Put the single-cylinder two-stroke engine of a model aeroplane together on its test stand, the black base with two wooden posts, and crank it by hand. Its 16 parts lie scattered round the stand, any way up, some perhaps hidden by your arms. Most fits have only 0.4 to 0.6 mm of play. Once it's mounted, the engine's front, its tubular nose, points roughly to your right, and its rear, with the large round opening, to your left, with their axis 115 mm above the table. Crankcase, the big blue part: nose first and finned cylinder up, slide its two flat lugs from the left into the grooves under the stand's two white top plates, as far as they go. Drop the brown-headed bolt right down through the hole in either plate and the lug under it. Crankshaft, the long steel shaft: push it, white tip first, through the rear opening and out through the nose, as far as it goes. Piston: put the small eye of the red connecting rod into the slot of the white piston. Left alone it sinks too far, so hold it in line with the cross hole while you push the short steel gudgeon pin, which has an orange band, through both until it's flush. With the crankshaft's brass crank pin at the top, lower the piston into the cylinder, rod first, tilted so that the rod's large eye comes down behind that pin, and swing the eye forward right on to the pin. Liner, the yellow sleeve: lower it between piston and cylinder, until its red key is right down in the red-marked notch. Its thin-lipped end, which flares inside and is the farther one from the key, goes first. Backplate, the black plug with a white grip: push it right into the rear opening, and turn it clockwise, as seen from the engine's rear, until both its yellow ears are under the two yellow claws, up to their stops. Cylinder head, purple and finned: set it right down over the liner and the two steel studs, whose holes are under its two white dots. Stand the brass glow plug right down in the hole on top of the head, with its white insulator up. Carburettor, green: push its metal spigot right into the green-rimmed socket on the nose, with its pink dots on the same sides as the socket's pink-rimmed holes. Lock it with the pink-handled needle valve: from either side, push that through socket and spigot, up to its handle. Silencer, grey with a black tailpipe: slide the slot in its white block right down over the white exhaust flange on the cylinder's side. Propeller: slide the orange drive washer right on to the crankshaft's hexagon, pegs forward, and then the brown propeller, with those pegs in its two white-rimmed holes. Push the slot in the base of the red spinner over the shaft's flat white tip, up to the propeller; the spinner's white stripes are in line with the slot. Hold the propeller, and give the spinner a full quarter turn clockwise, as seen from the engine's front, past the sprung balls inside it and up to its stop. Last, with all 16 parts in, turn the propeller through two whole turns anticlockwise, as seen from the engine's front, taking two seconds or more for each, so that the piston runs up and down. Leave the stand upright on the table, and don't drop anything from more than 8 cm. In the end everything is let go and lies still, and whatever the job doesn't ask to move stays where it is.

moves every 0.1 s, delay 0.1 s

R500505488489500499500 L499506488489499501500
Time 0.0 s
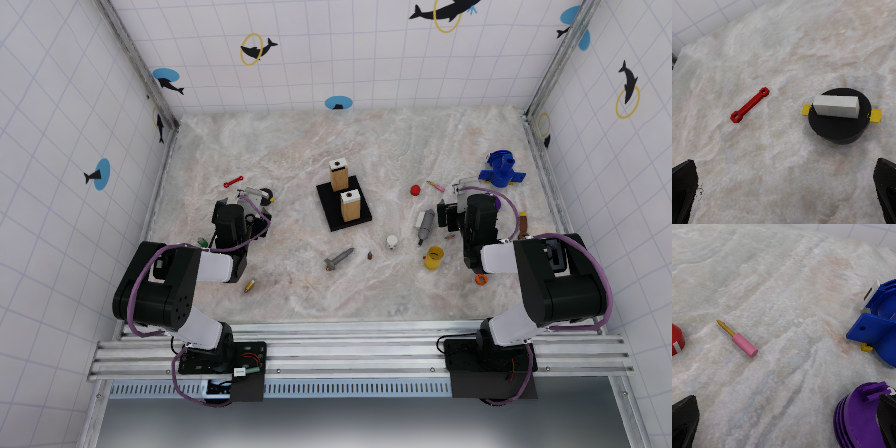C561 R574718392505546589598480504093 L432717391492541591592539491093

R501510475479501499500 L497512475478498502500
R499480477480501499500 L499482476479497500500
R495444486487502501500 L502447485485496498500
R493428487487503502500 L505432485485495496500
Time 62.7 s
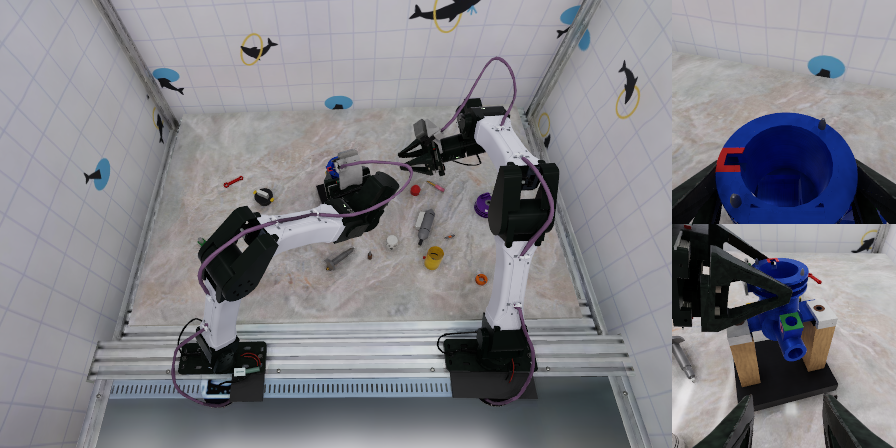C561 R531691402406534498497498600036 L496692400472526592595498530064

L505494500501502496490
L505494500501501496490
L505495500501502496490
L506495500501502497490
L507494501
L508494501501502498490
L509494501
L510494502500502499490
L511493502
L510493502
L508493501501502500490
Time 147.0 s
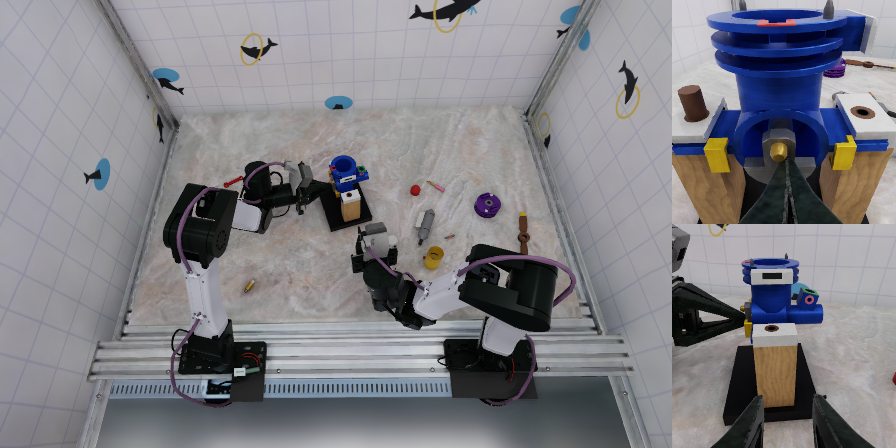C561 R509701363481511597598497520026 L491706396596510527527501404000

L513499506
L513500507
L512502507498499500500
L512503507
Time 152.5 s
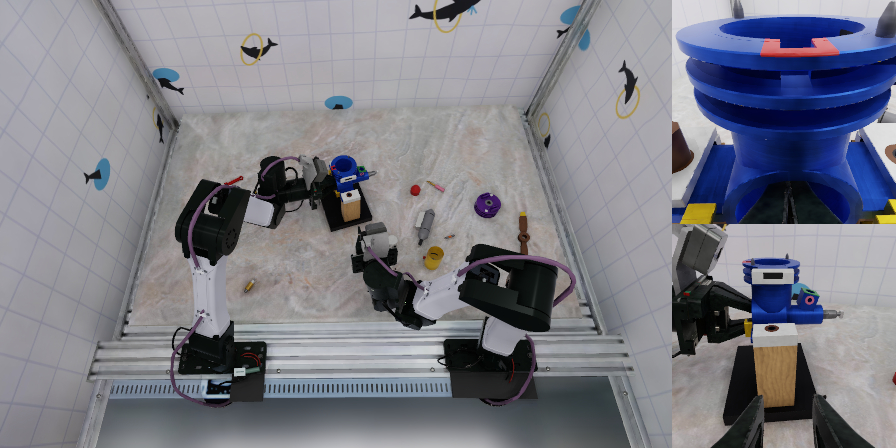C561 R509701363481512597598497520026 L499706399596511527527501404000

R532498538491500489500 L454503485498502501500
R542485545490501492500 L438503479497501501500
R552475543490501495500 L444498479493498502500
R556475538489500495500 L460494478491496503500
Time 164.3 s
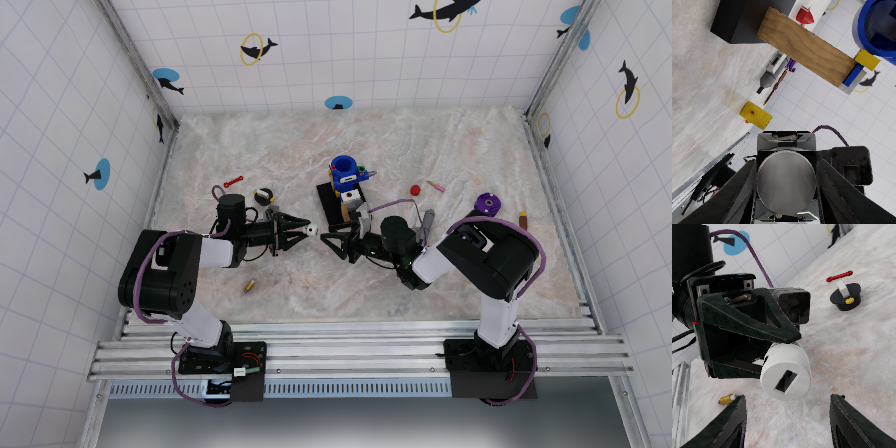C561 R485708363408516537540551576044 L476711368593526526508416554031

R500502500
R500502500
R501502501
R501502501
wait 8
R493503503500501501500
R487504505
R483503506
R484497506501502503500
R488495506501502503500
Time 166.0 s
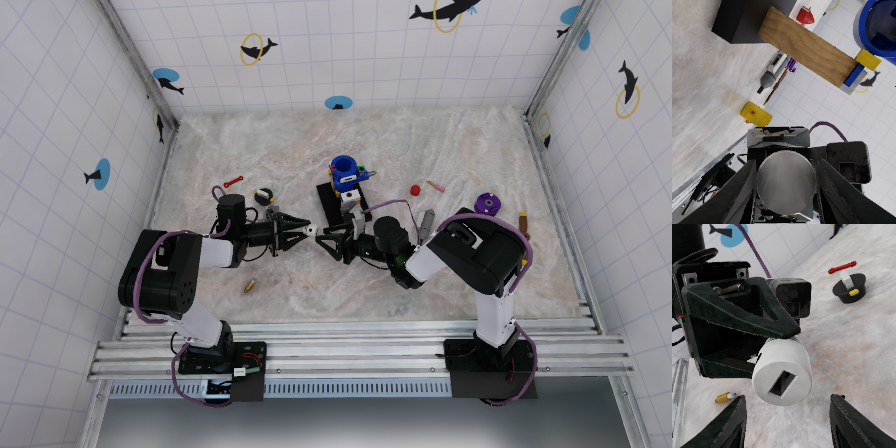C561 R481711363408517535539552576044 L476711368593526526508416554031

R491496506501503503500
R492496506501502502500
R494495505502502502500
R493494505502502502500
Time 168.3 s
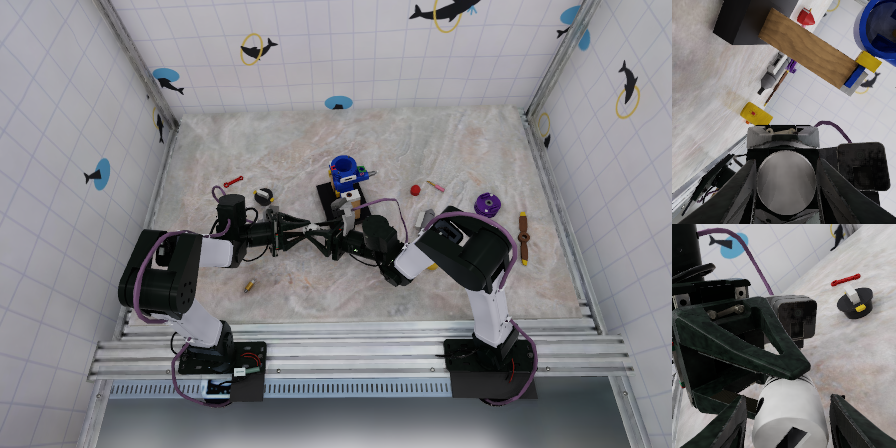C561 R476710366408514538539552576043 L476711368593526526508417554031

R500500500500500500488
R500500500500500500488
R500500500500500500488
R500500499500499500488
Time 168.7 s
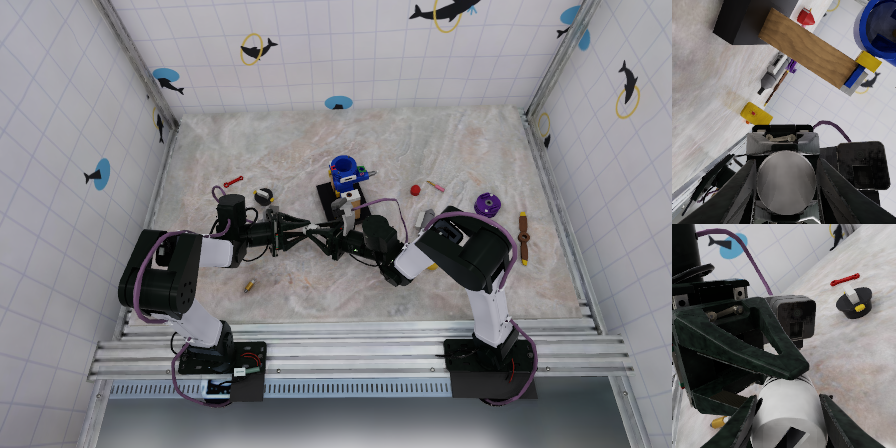C561 R476710366409514538539552576032 L476711368593526526508416554031

R500500499500499500494
R500500499500499500494
R500500499500499500494
R500500499500500500504
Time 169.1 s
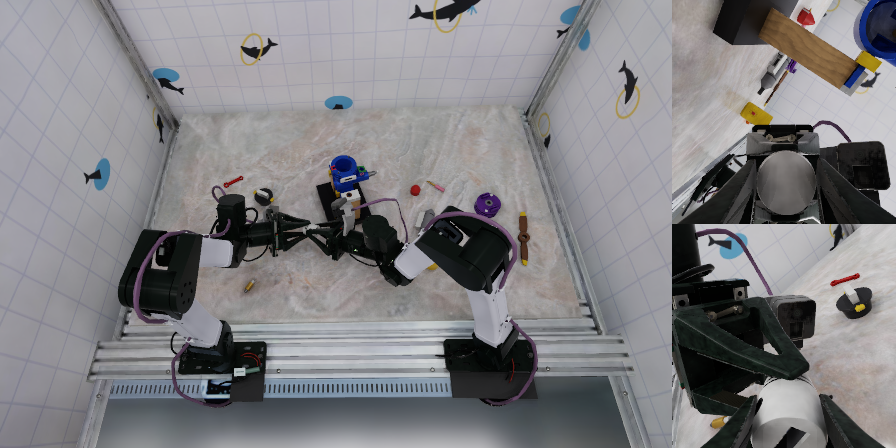C561 R476710366409514538539552576032 L476711368593526526508416554031

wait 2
L500500500500500500514
L500500500500500500511
L500500500500500500507
hold
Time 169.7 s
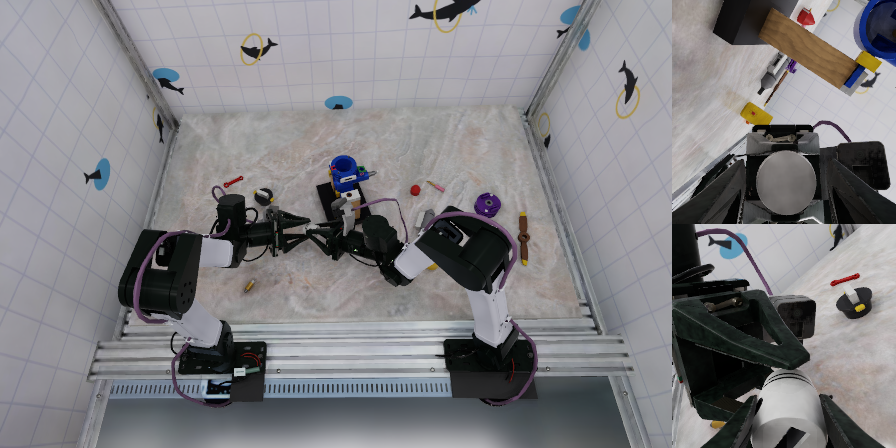C561 R476710366409514538539552576032 L476711368593526526508417554043

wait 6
L494500496499500500500
L488500493498501500500
L486500490497502500500
L490497488498503499500
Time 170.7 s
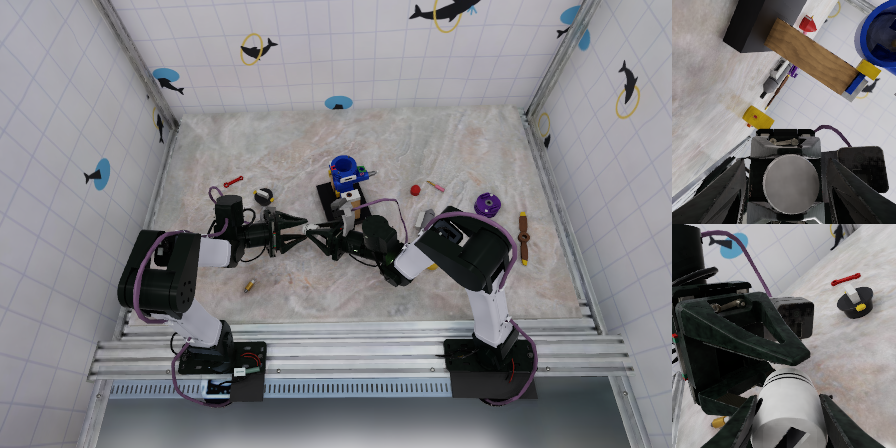C561 R476710366408514538539552576032 L474713369592528528508418556043

L490487489502504498500
L486480493505503497500
L489480495506503497500
L496483496505504497500
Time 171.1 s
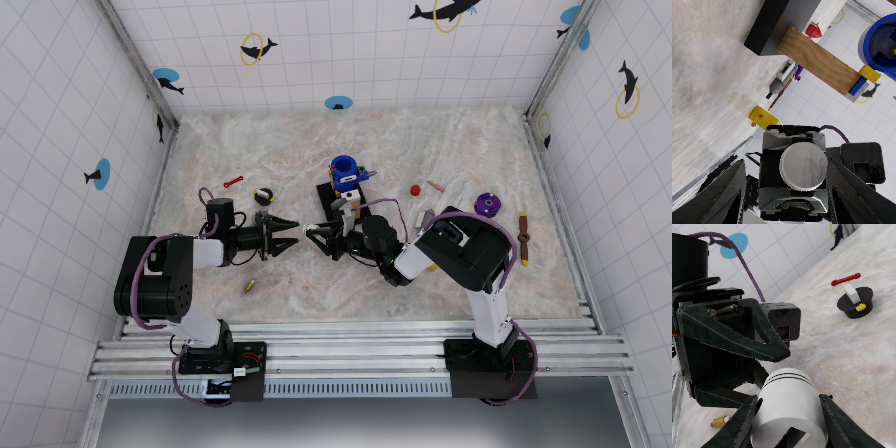C561 R476710366408514538539552576032 L468713367591529529508419558043

L503485496504505498500
L503484498504504498500
L503483500504503497500
L503482501505503497500
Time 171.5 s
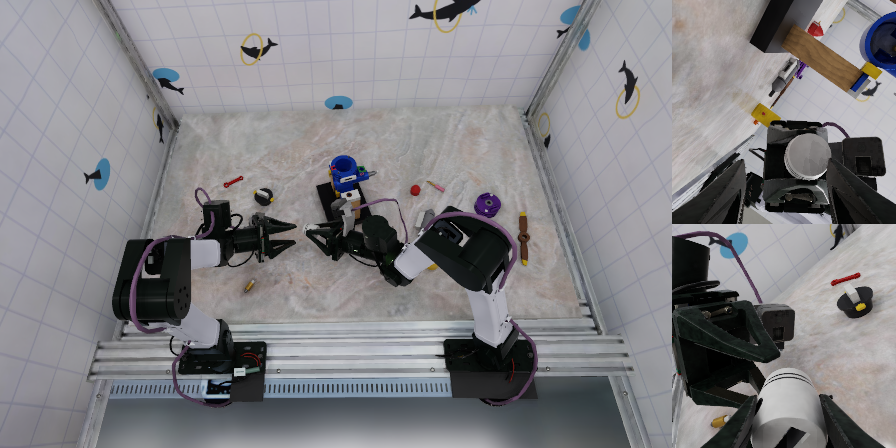C561 R476710366408514538539552576032 L468713366592529528508419558043

L503484502505503498500
L502489502503502498500
L501495500
hold
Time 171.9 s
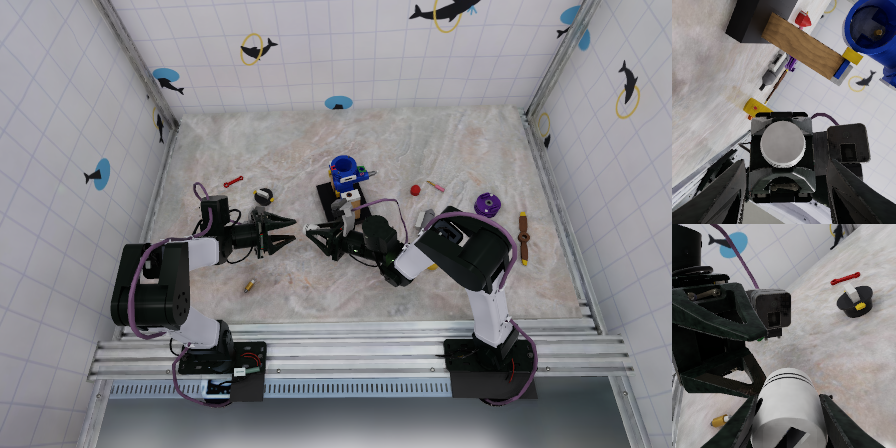C561 R476710366408515538539552575032 L468709366593526527508416554043

hold
hold
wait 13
R508518492488501486500
R516535483476502472500
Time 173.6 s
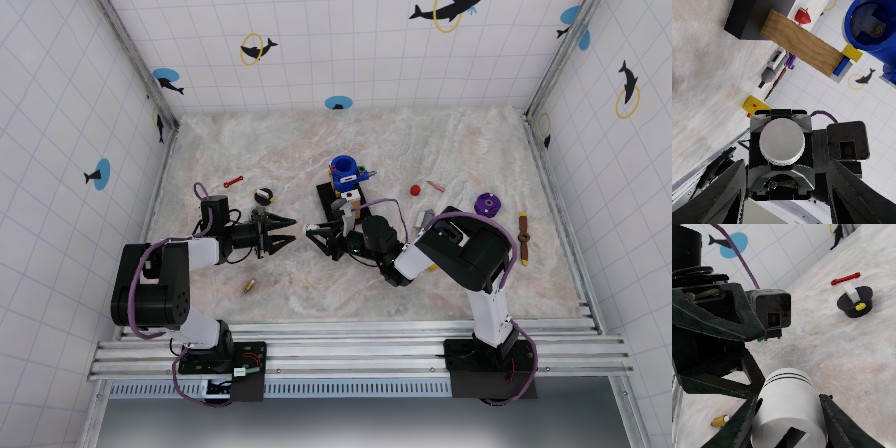C561 R476711366409515538540553575032 L468709366593525526508416554043

R522529474472503466500
R526517470474503466500
R527529468473503462500
R528545468472504457500
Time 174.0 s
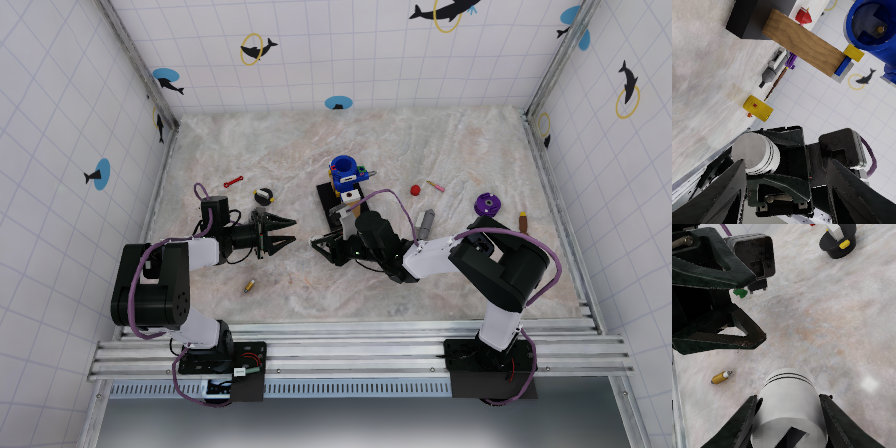C561 R480713359416544532553555564032 L468709366593526526508416554043

R534556461470504450500
R544557454470503445500
R553545451473502443500
R562537449475501441500
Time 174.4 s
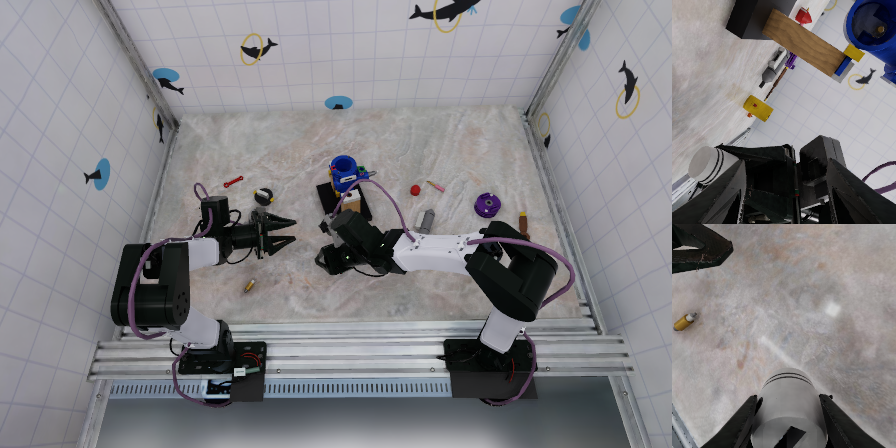C561 R483721349439577519573544553032 L468709366593526526508416554043

R563522453479500446500
R560508458483499451500
R551502468488499461500
R542501476491499469500
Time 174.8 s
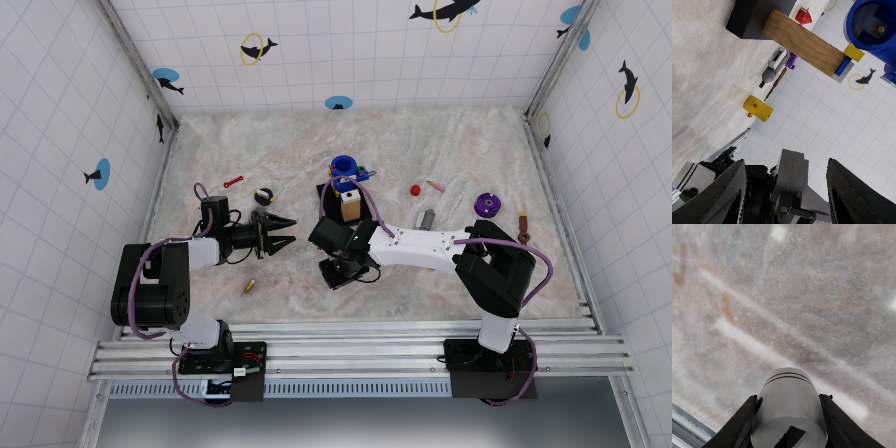C561 R491725338474596505584520550032 L468709366593526526508416554043

R536508483493500476500
R531513488495501480500
R526515491496501484500
R522516492496501487500
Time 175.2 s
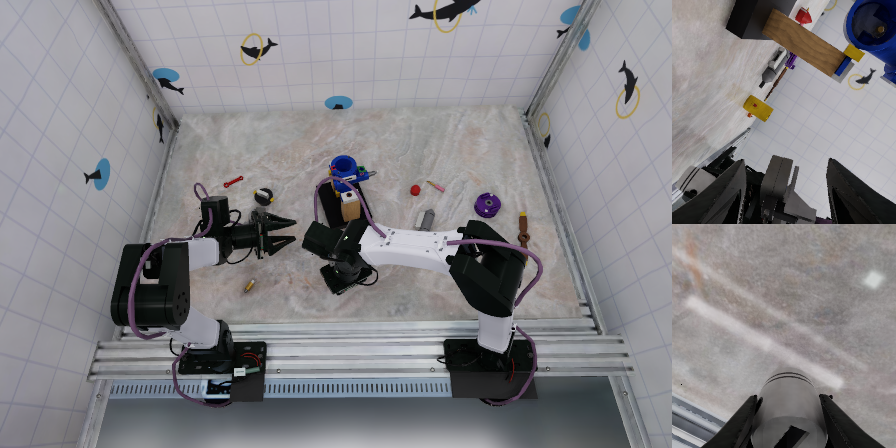C561 R495726335487599502586510551032 L468709366593526526508416554043

R523517492496501487500
R524520491495501487500
R523518492496501488500
R521514492496500489500
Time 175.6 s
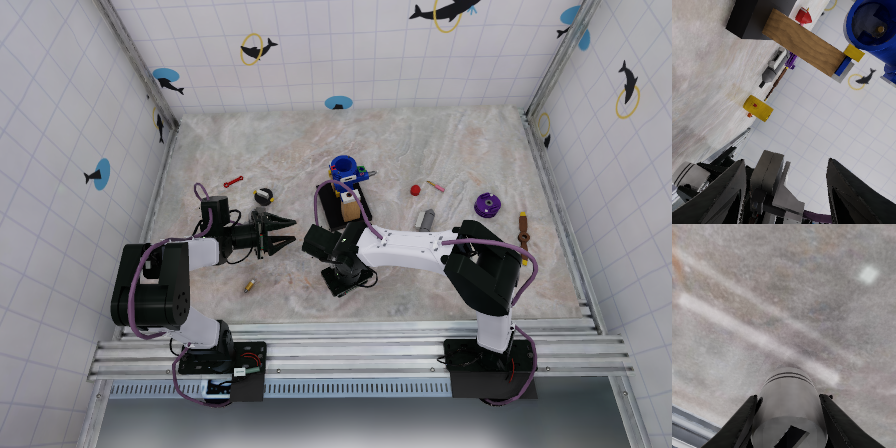C561 R496728334491600501586507550032 L468709366593526526508416554043

R519510494497500490500
R518508494497500490500
R518508494497500490500
R518508494497500490500
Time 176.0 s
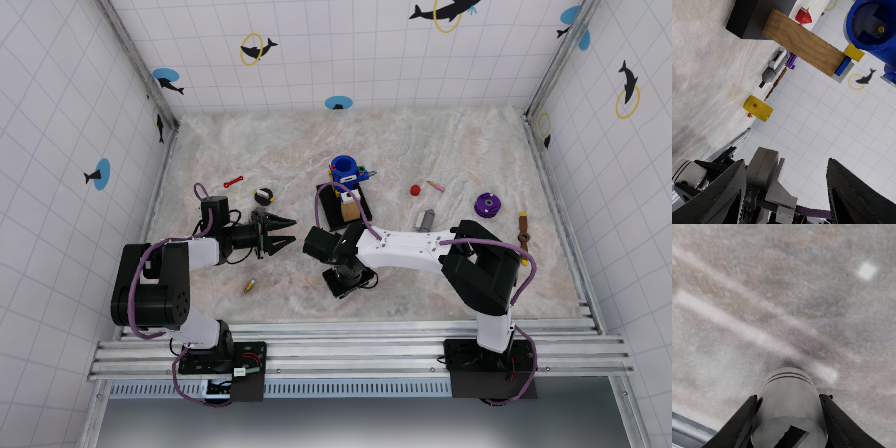C561 R497729334492600501586507550032 L468709366593526526508416554043

R517507494497500491500
R515504494497500492500
R513502495497500494500
R510501496498500496500
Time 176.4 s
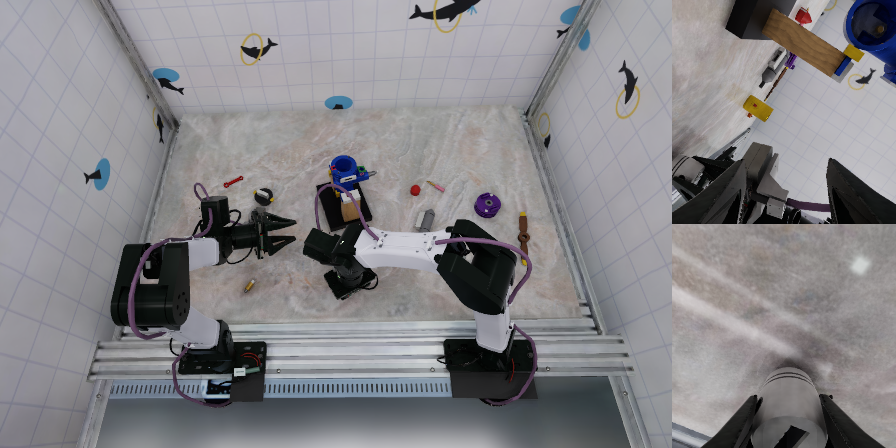C561 R499731334497600500586503550032 L468709366593526526508416554043

R506500497
R503500499
hold
hold
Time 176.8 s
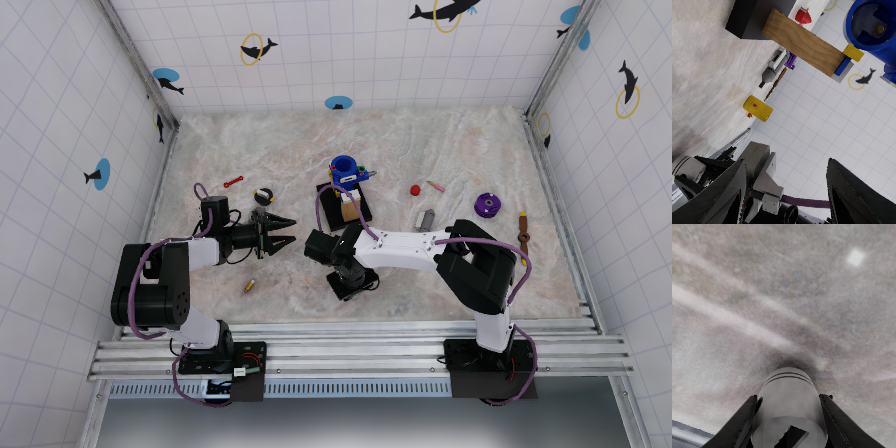C561 R501731333500600499586501550032 L468709366593525526508416554043

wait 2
R500501500
R499502501
R499503500
R498504501
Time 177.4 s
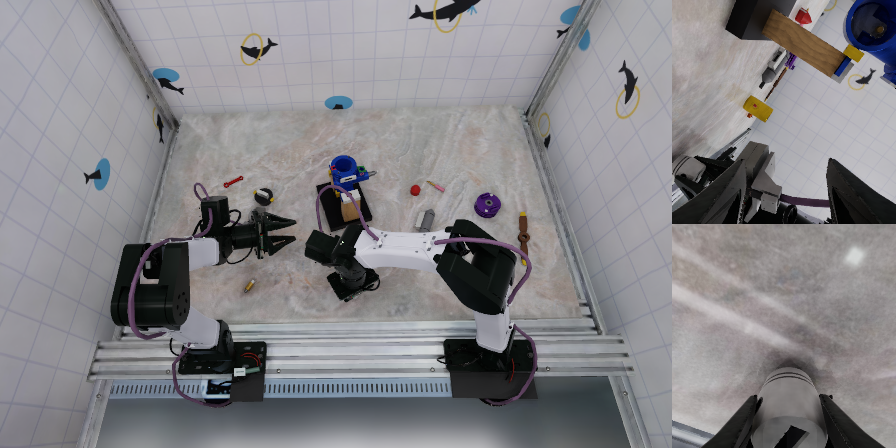C561 R502731333500600498587501550032 L468709366593526526508416554043

R498505501
R498505501
R496504502
R495503502
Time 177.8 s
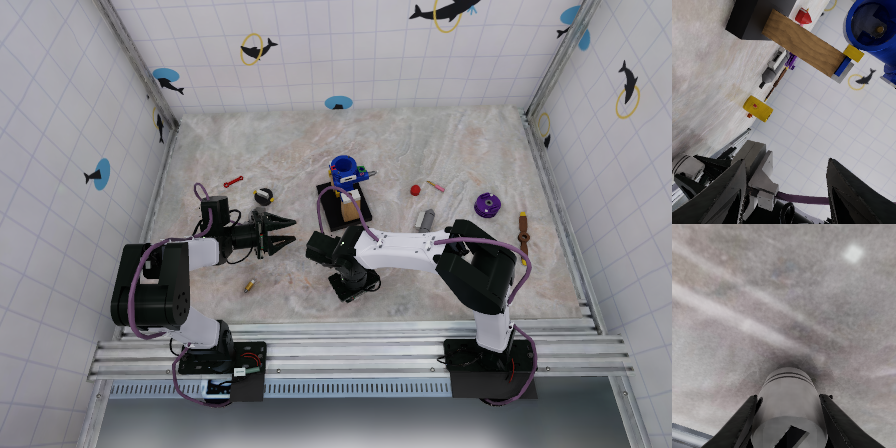C561 R503732332501600498587500550032 L468709366593526526508416554043

R494502503
R494502503
R494502503
R494502502
R496502502
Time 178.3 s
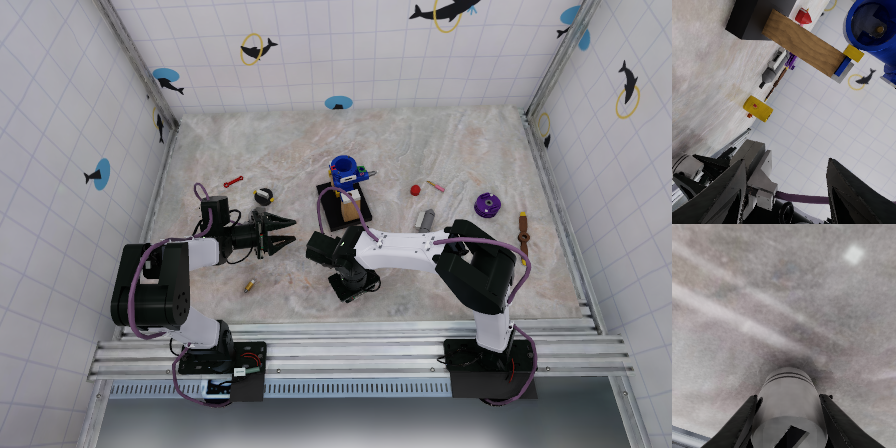C561 R502732332501600498587500550032 L468709366593526526508416554043

R497501501
R498501501
R500500500
hold
R500499500
R500498499
R500497499
R501496499
R501495499
R501495499
R502494499
R502493499
R501493499
R501493499
R501493499
R501493499
R501493499
R501493499
R501493500500500500514
R501493500500500500513
R500493500500500500509
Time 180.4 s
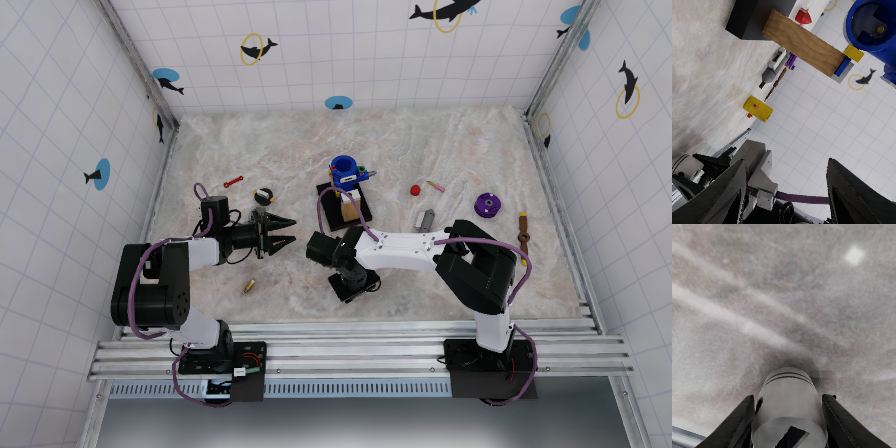C561 R502732332500600498587501550039 L468709366593526526508416554043

R500494499
R501495499
R501497500
R500497500
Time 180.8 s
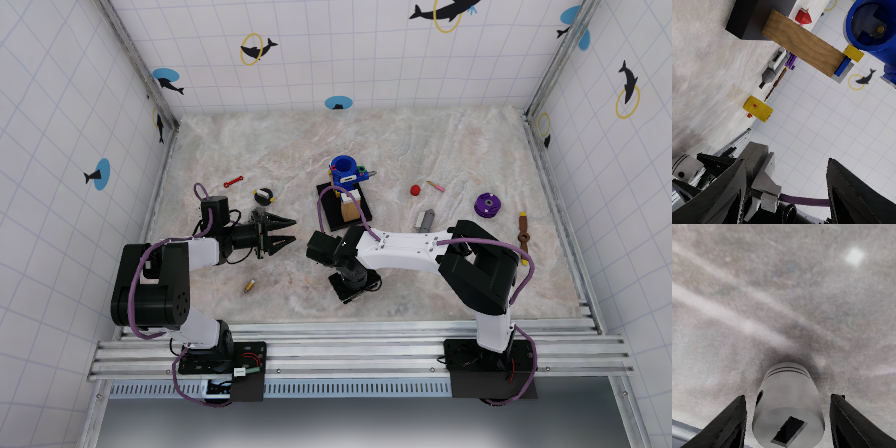C561 R502731332500600498587501550044 L468709366593526526508416554043

R499498501
R498498501
R498499501
hold
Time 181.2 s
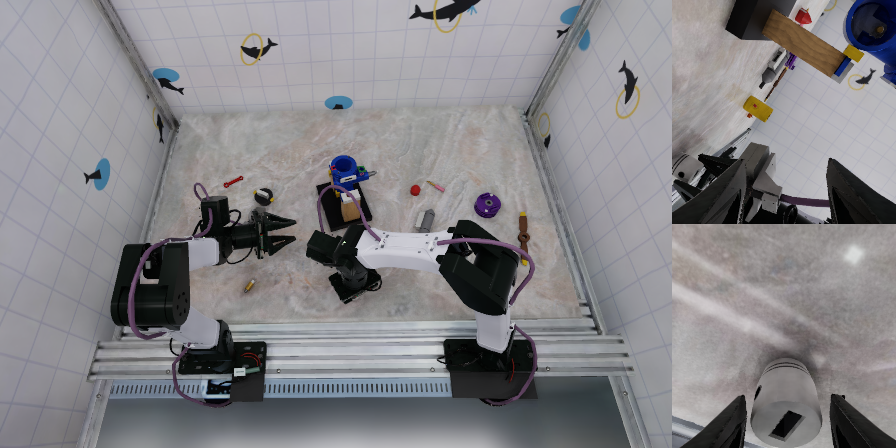C561 R503731332501600498587500550044 L468709366593526526508416554043

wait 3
R504488498499500498500 L492509503490495502500
R508476497499501497500 L483518506480491505500
R508467501500504498500 L469522519472484507500
R508464506501508500500 L459521532468480508500
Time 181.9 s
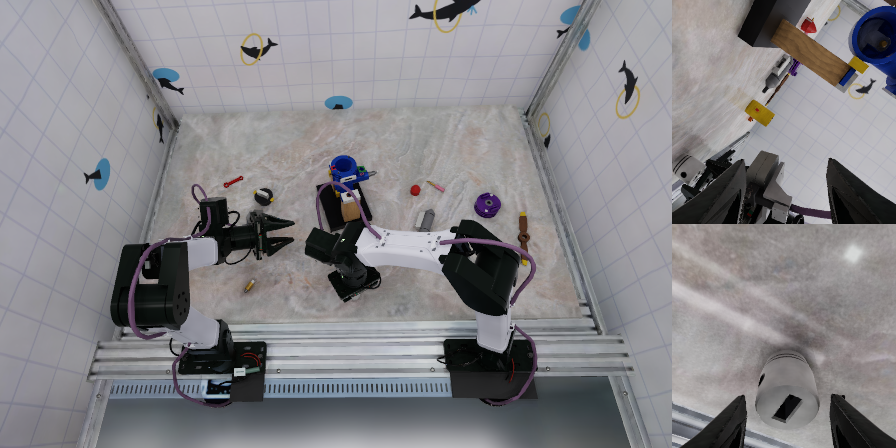C561 R502727332501600498587500550044 L466711367591530529506421561043

R518472514502517498500 L453520546465478509500
R530480523502527496500 L452522552462477509500
R547485532502538495500 L451524552459476509500
R555484536503545495500 L450526549457475508500
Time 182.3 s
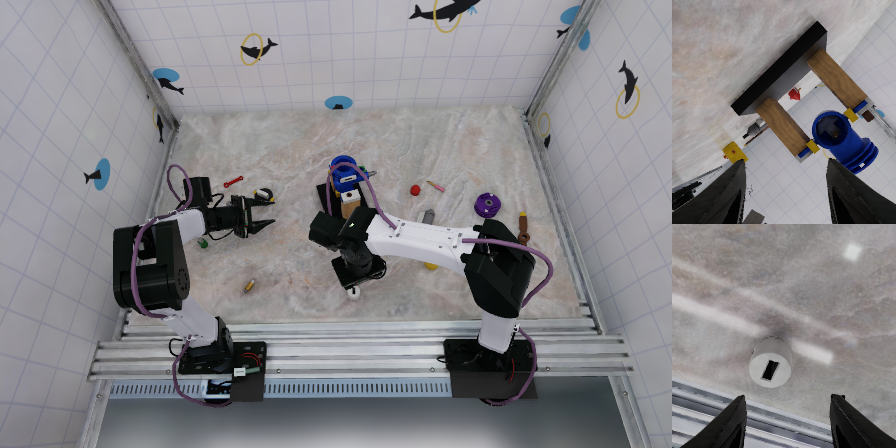C561 R506717337500600500593500536044 L451713385580546539497438578043

R561483535504549496500 L446530542455474508494
R564486531504551496500 L442533537453473508494
R565494529503552496500 L438534530454472508493
R563501529503552496500 L435535525454471508500
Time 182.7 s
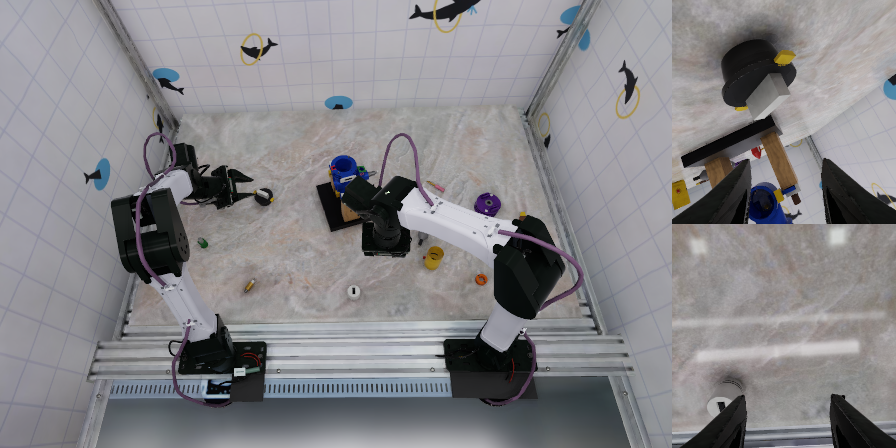C561 R522709350500600506599501488044 L433717405564565541480462591036

R561509530503553496500 L437533517459472508500
R559513531503552496500 L441532512463474507500
R558517531503551496500 L454528502470480505500
R557519532504550496500 L465525498475484503500
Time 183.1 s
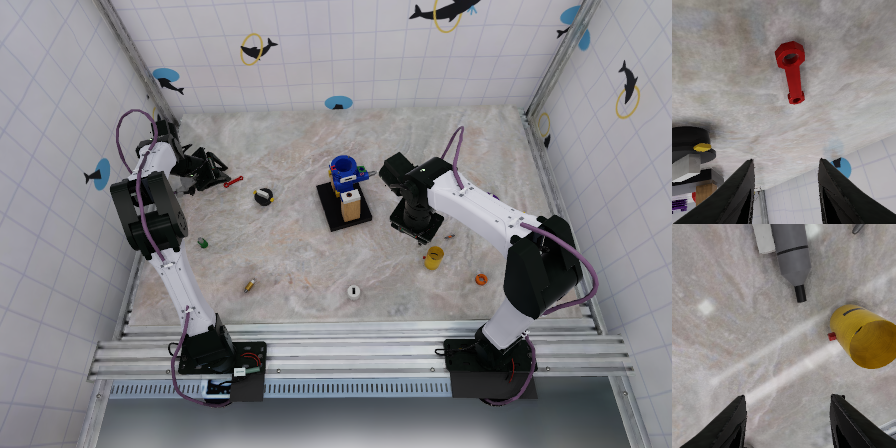C561 R541708361505600508579500439044 L413722419547580537459483590034

R551523531505545497500 L481523489480490501500
R546528531506539498500 L492520486484493499500
R534539524504528498494 L498519484486496498500
R526547519502519497494 L499518486488497498500
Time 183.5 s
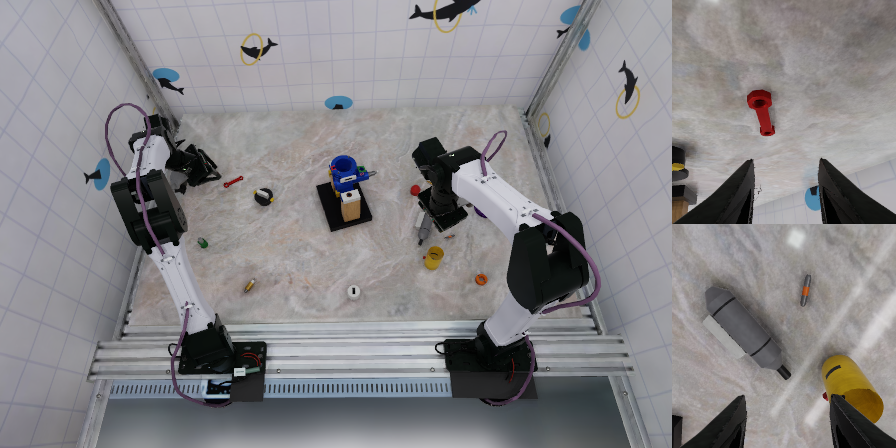C561 R557710369510599510546505411043 L407723420541585533451490587034

R518552507498511497488 L499517487489497498500
R515553499496507496488 L499516488490498498500
R511540497497505497488 L499515489491498498500
R508527500498503497491 L499510492493499498500
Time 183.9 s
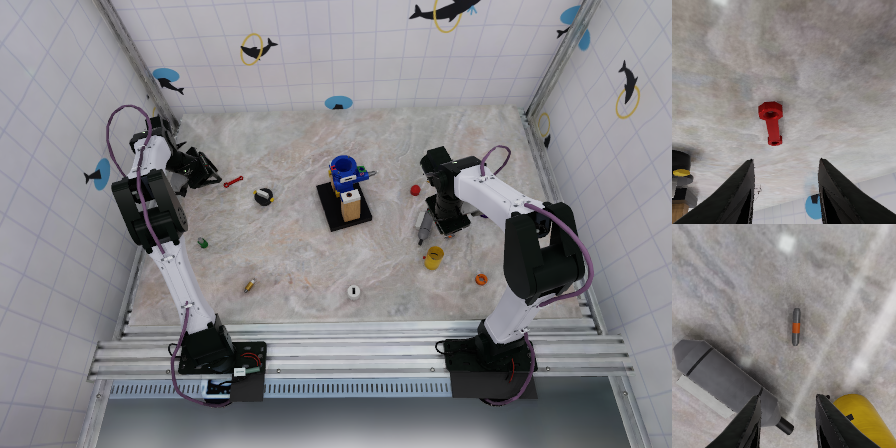C561 R562722370512599507536502407027 L407726419541586529450495586034

R506518503500503498495 L499503495496499499500
R507516502499503498500 L499499498
R507516501498503497500 L500498499
R507516499498503497500
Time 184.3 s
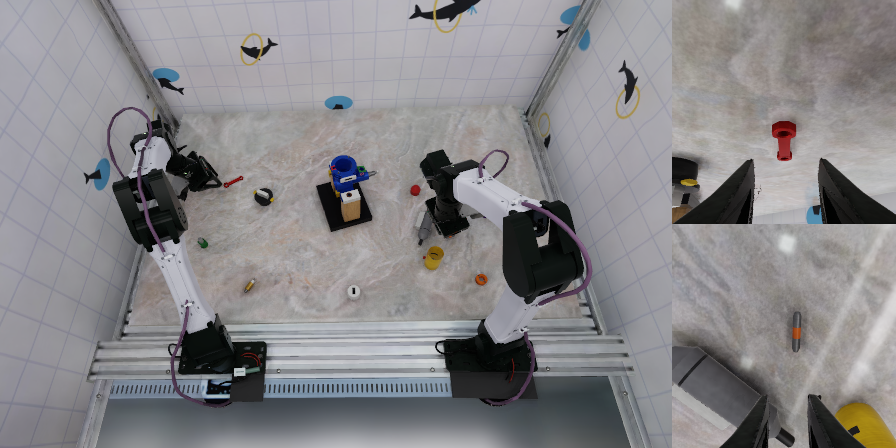C561 R562723371512599508535503407021 L406728417542587525449500586034

R506515498498502498500
R504510498
R502504501
hold
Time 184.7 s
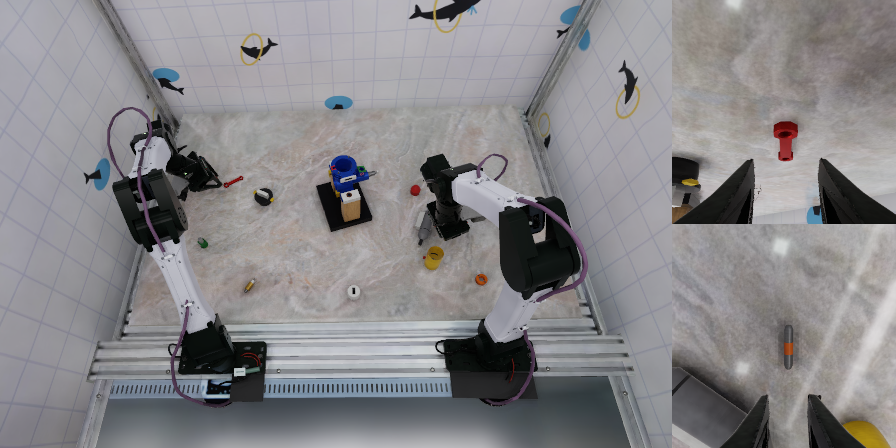C561 R563727370514599506534501406021 L406728417542587525449500586034

hold
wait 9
R500502500 L501501502
R501505501 L502504503
R501507502 L502506504502500501500
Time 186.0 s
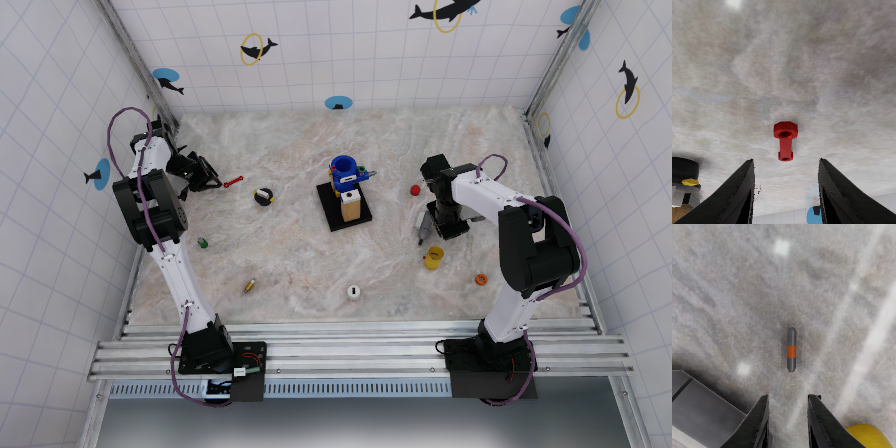C561 R563728370515599506533501406021 L406728417542587525449500586033

R502509502501500500500 L503508505
R502510502 L504511504
R502509501 L505512503
R502509502 L506513502
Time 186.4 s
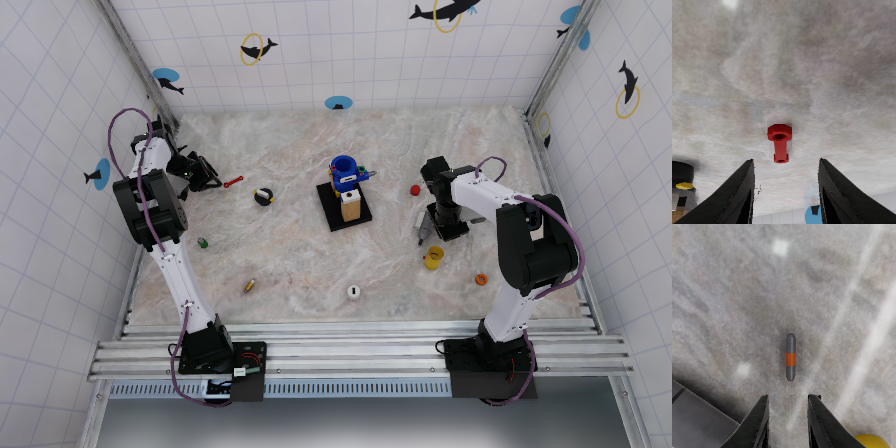C561 R564730370515599506533500406021 L406729417541587526449498586033

R502509502 L507514502
R503509501 L507514502
R503509501500500499500 L507514502
R502509501 L507514502499500500500
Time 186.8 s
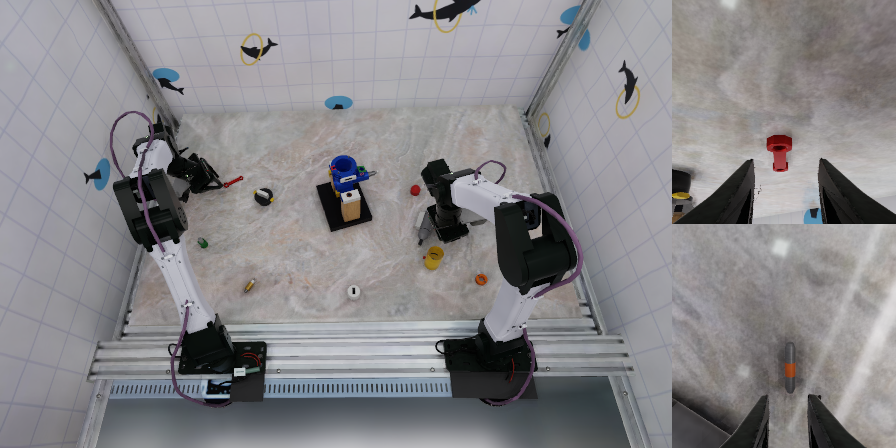C561 R564732370515599506532501405021 L406731418541587527448498585033

R502508501 L508515501
R502507500 L509515500
R502504500 L509516500
R501503500 L509515500
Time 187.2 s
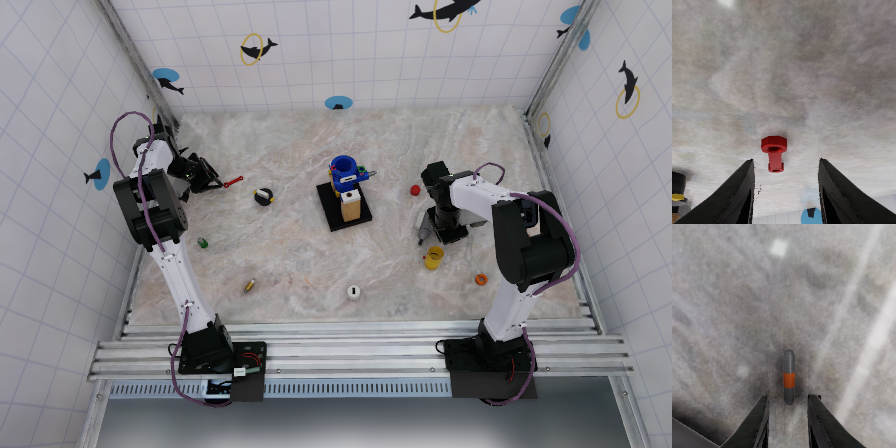C561 R565734370515599505532500405021 L406731418541587528447497585033

R501502500 L508514499
R501502500 L508514499
R501502500 L508515499
R501502500 L507513499
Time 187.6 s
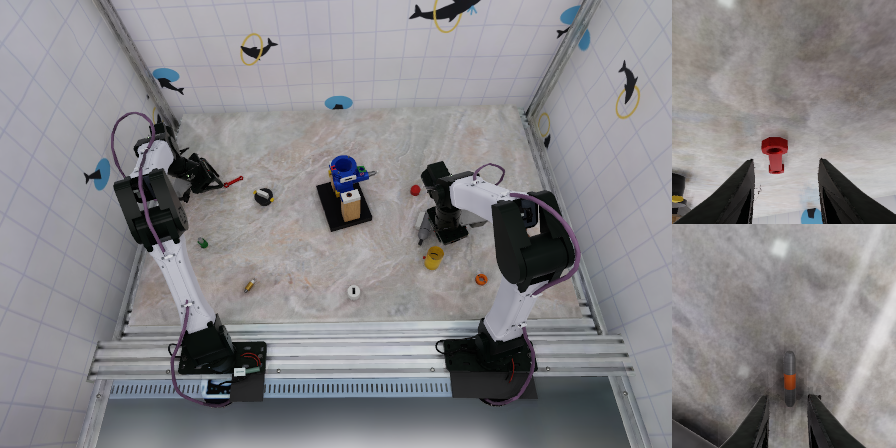C561 R565735370515599506532500405021 L406731418541587528447497585033

L505511499
L501508499
L499504499
hold
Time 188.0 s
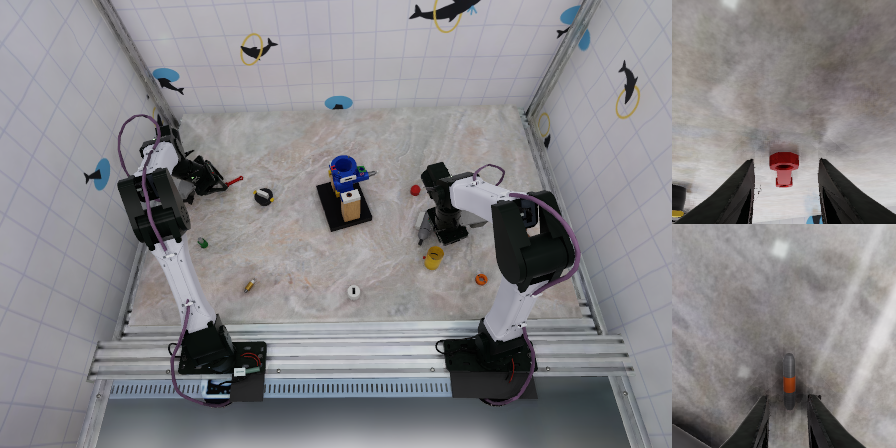C561 R565735370515599506532501405021 L408734418541587526448499586033

hold
hold
R501500499500500500494 L499500500500500500494
R501500499500500500494 L499500500500500500494
R500499500500500500490 L499500500500500500488
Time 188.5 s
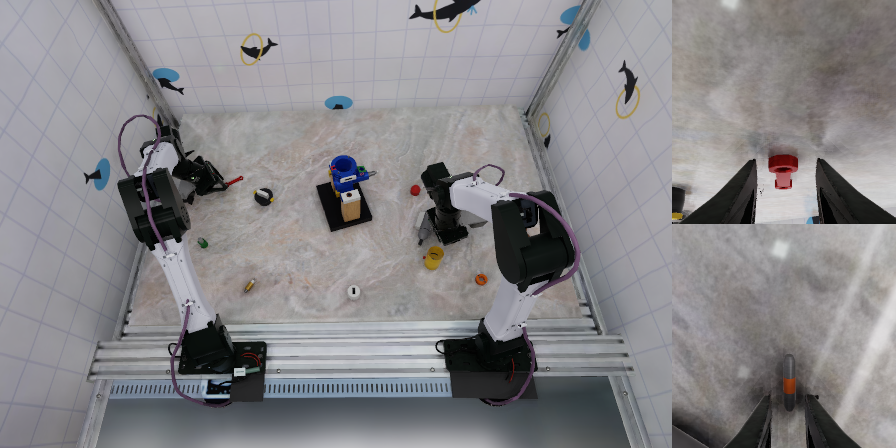C561 R565735370516599506532500405017 L408735418541587526448499586029

R500499501500500500491 L499500500500500500488
R500499501500500500494 L500500500500500500488
R500499501500500500495 L500500500500500500490
L500500500500500500492
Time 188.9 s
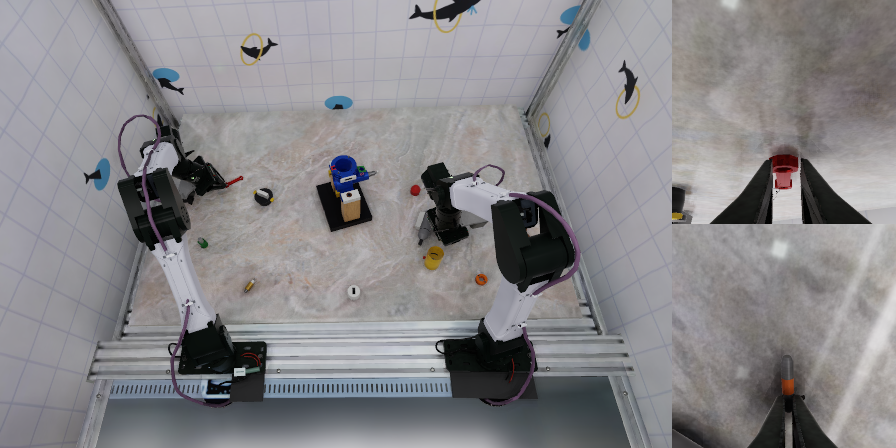C561 R565735370516599506532500405005 L408735418541587526448499586012

L500500499500500500494
R500499501500500500504 L500500499500500500495
hold
hold
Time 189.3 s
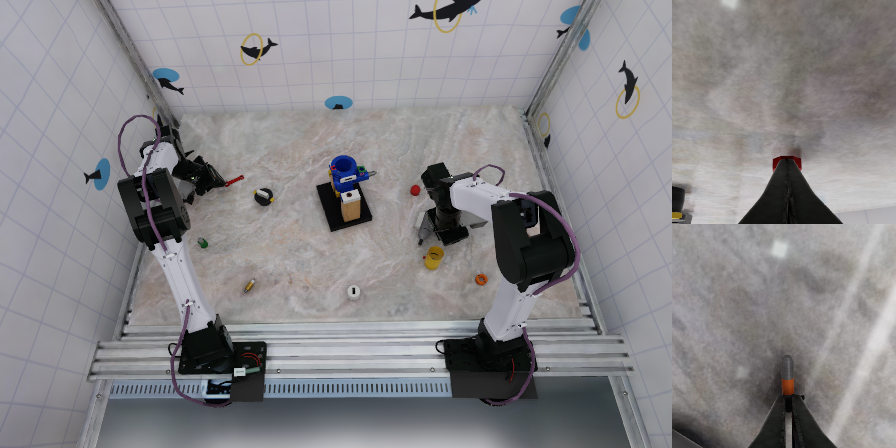C561 R565735370516599506532500405004 L408735418541587527448499586000

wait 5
L500500499500500500530
L500500499500500500530
L500499500500500500520
L499497501
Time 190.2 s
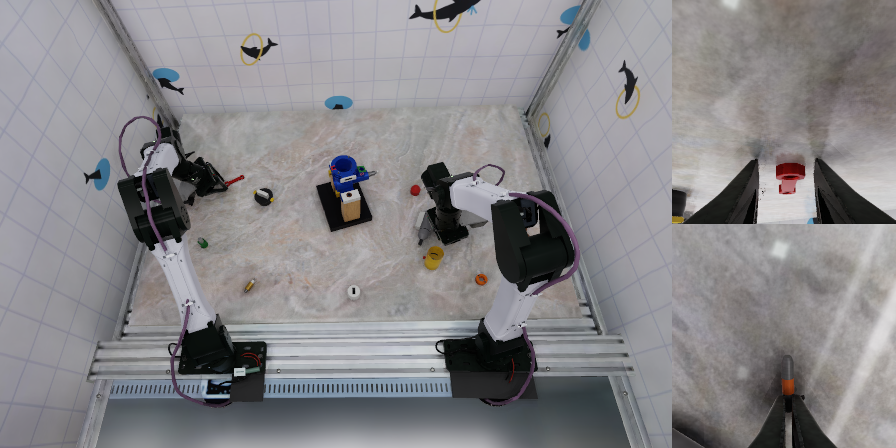C561 R565735371516599506532500405004 L408735418542587526448499585029

L500497501
L500497501
L500497501
L499497501
L499497501
L499497501
L500497501
L500497501
L500497501
L499497501
L499497501
L500497501
L500497501
L500497501
L500498501
hold
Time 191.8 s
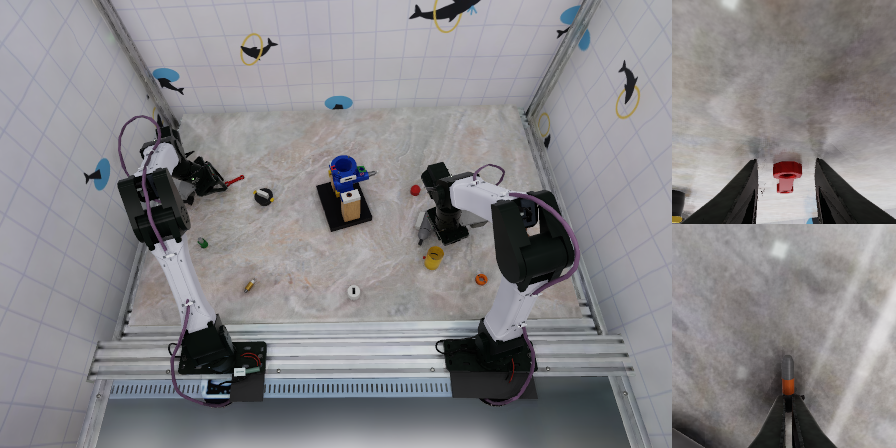C561 R565735370516599505532500405004 L408735418541587526448498585030

hold
hold
L495486497
L490472494
L492474495
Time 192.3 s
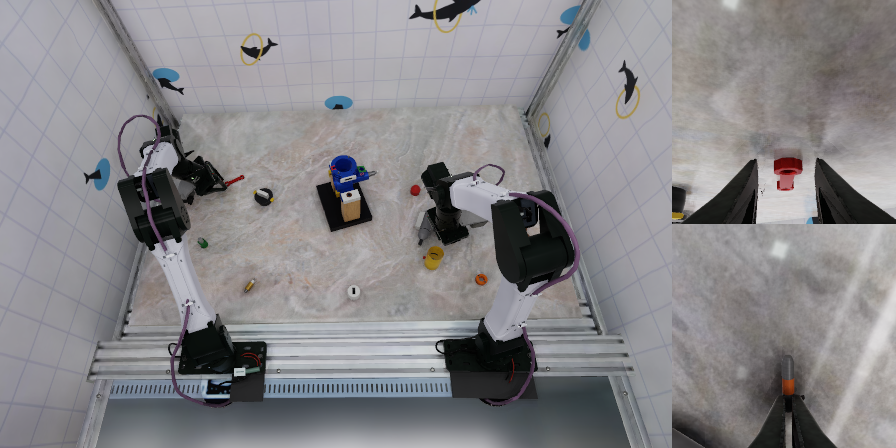C561 R565735370516599505532500405004 L408734418541587526448499585030

L494480495
L496487495
L497488497
L497487499
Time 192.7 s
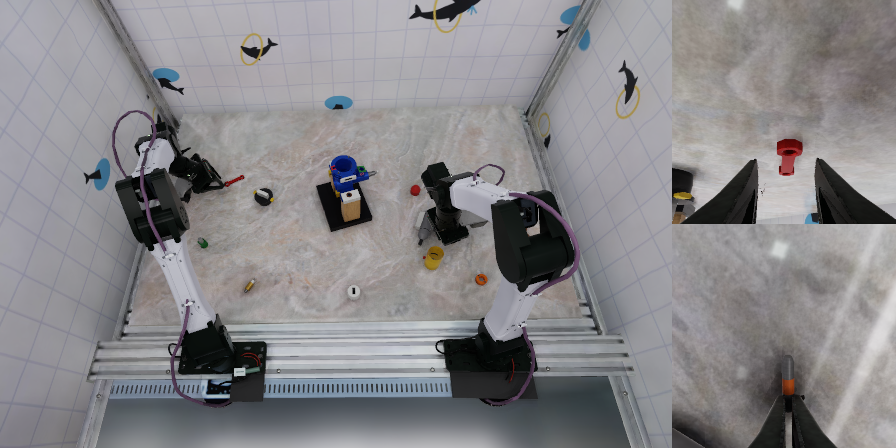C561 R565735370516599505532500405004 L407731417542588524448501585030

L497487500503502501500
L497488501503501500500
L497490501
L498494501
